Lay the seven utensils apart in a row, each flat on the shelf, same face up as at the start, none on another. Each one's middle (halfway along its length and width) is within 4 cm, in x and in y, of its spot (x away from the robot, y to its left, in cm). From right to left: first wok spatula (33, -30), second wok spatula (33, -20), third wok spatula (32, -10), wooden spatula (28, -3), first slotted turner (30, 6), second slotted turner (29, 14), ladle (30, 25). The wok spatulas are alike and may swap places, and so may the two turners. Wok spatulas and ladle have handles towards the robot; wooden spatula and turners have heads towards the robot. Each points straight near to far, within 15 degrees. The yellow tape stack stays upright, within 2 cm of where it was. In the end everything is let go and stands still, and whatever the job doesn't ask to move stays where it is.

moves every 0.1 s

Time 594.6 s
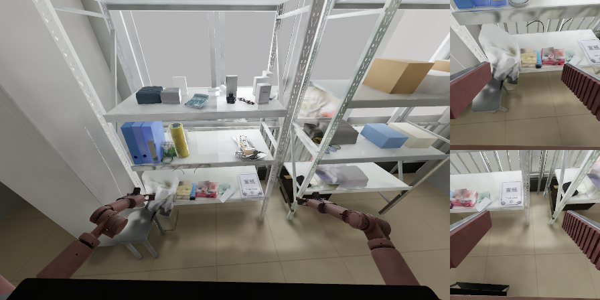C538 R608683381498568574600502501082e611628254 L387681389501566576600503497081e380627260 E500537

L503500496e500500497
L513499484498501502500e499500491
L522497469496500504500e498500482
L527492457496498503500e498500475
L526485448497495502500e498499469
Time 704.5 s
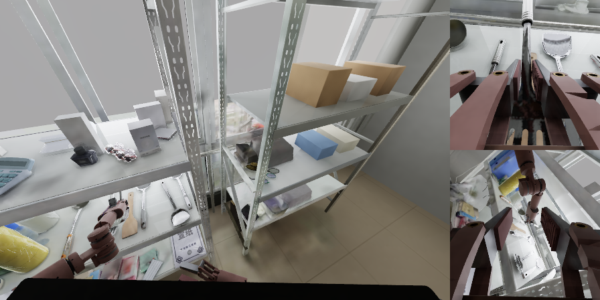C537 R464643284405503531514415551037e597621227 L360677369463556574589499546014e364619249 E500537

L436531468492503499490e450474477
L420528459491504498490e439461473
L422516460492504497490e440453476
L438504468493504497490e452455484
L462497482496503499490e471469492
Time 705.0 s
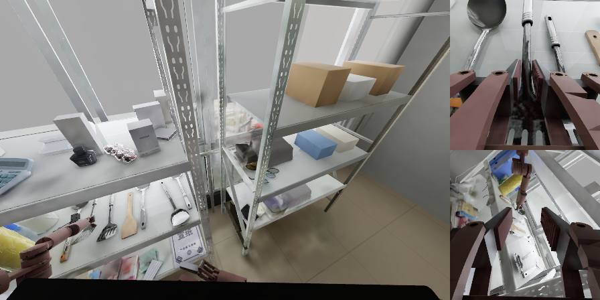C537 R464643284405503531514415551037e597621227 L325687353470568567592500540014e338602240 E500537

L484497493e489487497
L497499498
hold
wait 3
L500506500
L500512500
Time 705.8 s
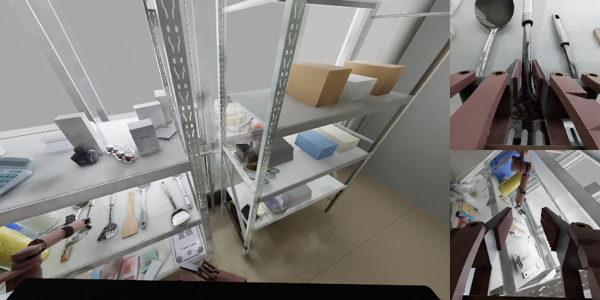C537 R464643284405503531514415551037e597621227 L323688352471568567592501539014e337600239 E500537

L500513500
L501513501
L501513501
L500509501
L500505501
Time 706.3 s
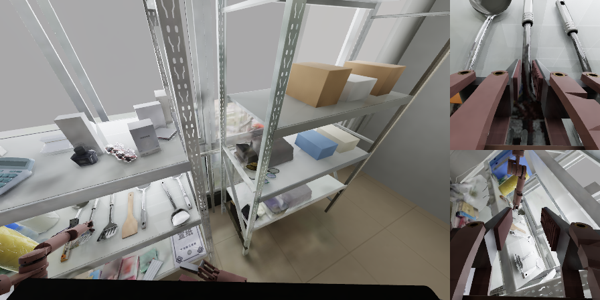C537 R464643284405503531514415551037e597621227 L322695352471568567592501539014e341604240 E500537

L500504501
L500504500
L500504500
L500502500500500500515
L500500501500500500515
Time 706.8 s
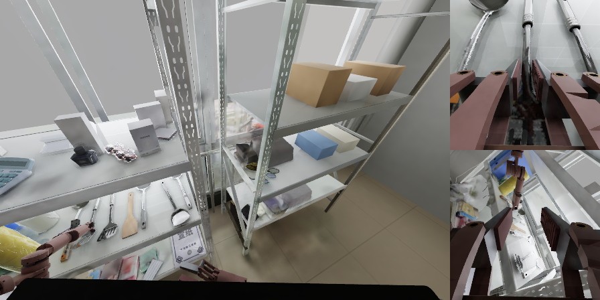C537 R464643284405503531514415551037e597621227 L322697352471568567592501539019e343606240 E500537

L500499501500500500513
hold
hold
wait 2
L500493499500500500505
L501488498500500500505
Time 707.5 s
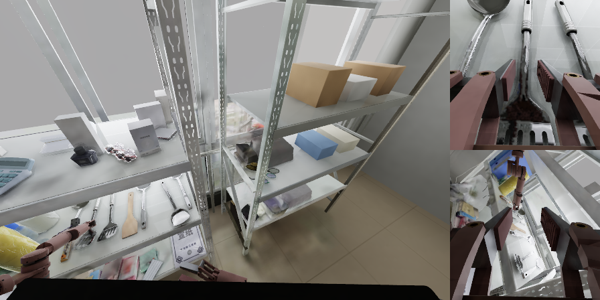C537 R464643284405503531514415551037e597621227 L323695353471568568592500539028e342605240 E500537

L500491499
L500491498
L501487498
L501486498
L501486498
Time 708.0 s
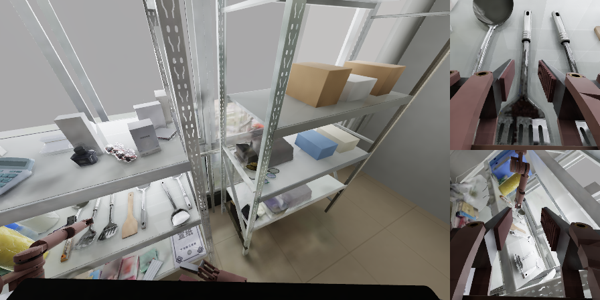C537 R464643284405503531514415551037e597621227 L323688352471568568592500539030e338601239 E500537

L501486498
L500487498
L500492499
L500498499
hold
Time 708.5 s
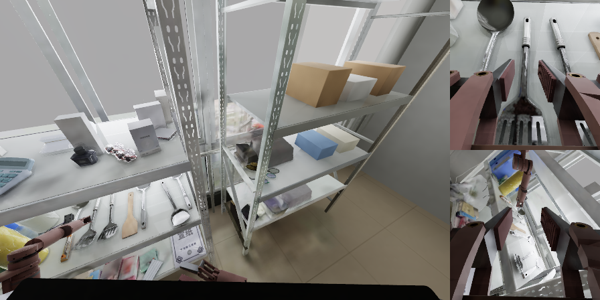C537 R464643284405503531514415551037e597621227 L323684351471568567592500539030e336599238 E500537

hold
L498501502500499501500e503504502
L494504506501495504500e515517506
L496507513503490508500e531533513
L507508520504488510500e546543523
L525506528503488510500e558545533
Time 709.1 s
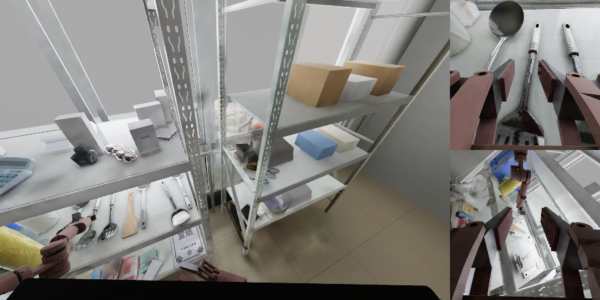C537 R464643284405503531514415551037e597621227 L321687355455561565586510551030e346609242 E500537

L544499534503488509500e567541542
L561489539504491508500e570531546
L567480538504494507500e566519543
L559476532503496505500e553509536
L539483521502498502500e533503522
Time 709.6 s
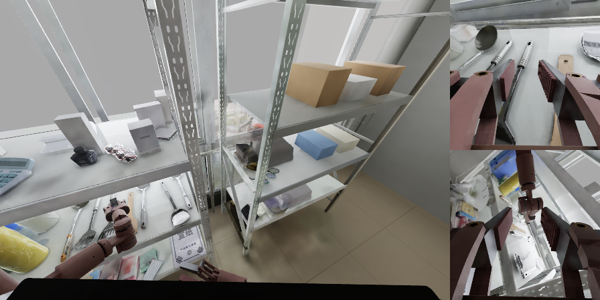C537 R464643284405503531514415551037e597621227 L349681371436549559574519564030e380624262 E500537

L516492509e513500508
L504498502
hold
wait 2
L521508505499501496500e507499507
L574523517497502487500e528497526
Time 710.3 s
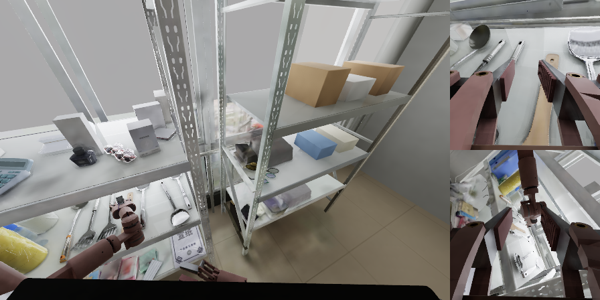C537 R464643284405503531514415551037e597621227 L355681373437550559574518564030e385624265 E500537

L631526527496504481500e551490546
L657510530496506481500e562480553
L642490524498507486500e558474546
L592483515500506492500e539479529
L536490506500503497500e516490511
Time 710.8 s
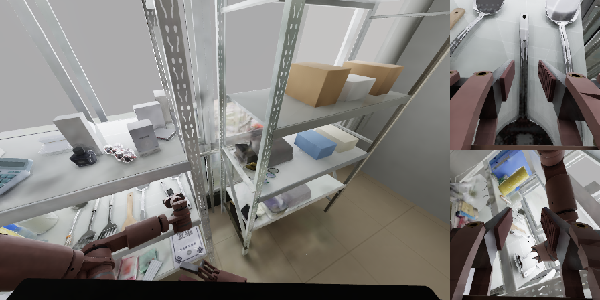C537 R464643284405503531514415551037e597621227 L423685383460569560583500556030e412615286 E500537

L506497502
hold
hold
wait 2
L499506499
L499512498
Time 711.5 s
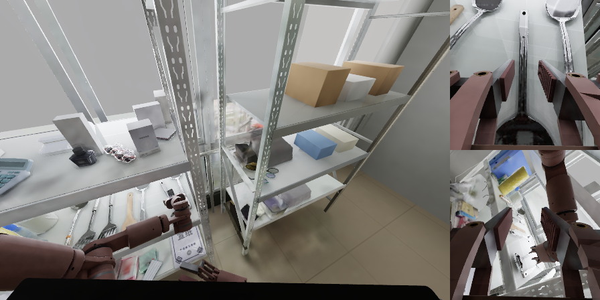C537 R464643284405503531514415551037e597621227 L423687382459570559582500557030e413615287 E500537

L498513498
L498513498500499500500
L498513498
L499512499
L499507500
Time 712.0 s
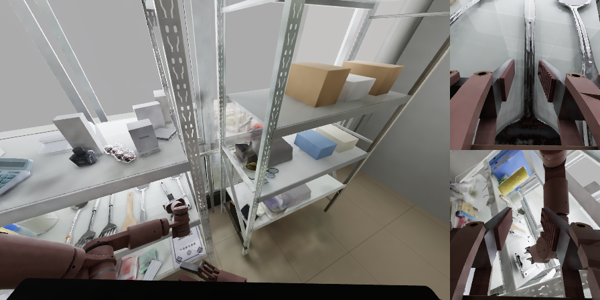C537 R464643284405503531514415551037e597621227 L421695380458570558582501558030e413614288 E500537

L500504500
L500505500
L500506500
L500506501
L500503501500500500469
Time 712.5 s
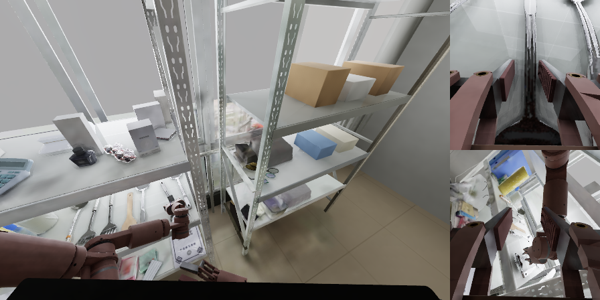C537 R464643284405503531514415551037e597621227 L421697381458569559582500558025e414614289 E500537

L501499500500500501469
L501499500500500500481
L500499501500500500487
L499500500500500500487
L500500499500500500487
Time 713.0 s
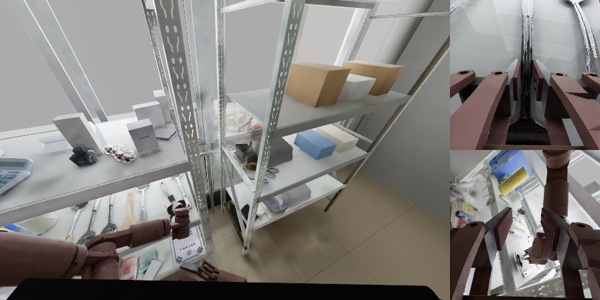C537 R464643284405503531514415551037e597621227 L421697381458569559582500557014e414613289 E500537

L500494500
L500487500
L500485500
L500487500e493502500
L500486500e493501501
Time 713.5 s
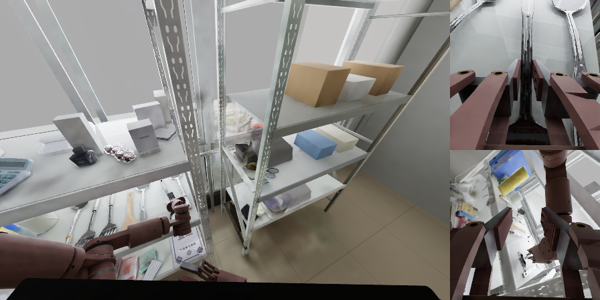C537 R464643284405503531514415551037e597621227 L422691381459570559582500558014e413614288 E500537

L500485501
L500486500
L500486500
L500491500
L500497500
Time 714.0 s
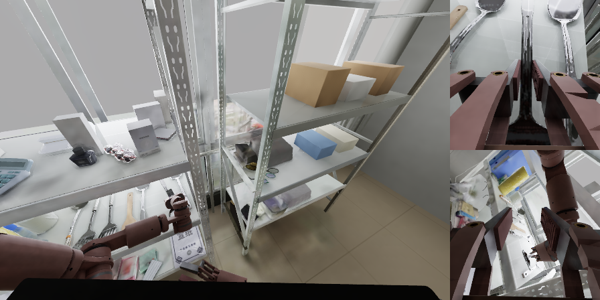C537 R464643284405503531514415551037e597621227 L422685381459570559582500558014e410616287 E500537

hold
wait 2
L496499504502501500490e494502498
L489498512508505498490e478510490
L483495517514511497490e457517478
L483492512517517497490e441518467
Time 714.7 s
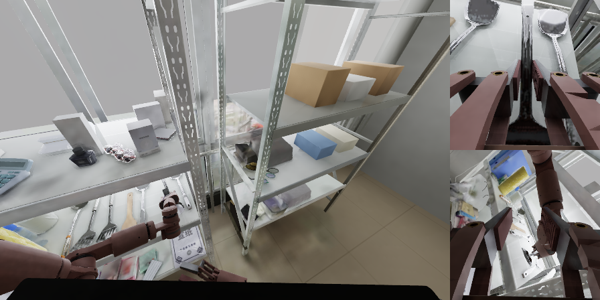C537 R464643284405503531514415551037e597621227 L419683386466563570586491550014e401619283 E500537

L495487499518523496490e431514459
L511485478515528496490e427505454
L525485458510530496490e430496455
L533487446505529496490e439489459
L531491446502524497490e454486468
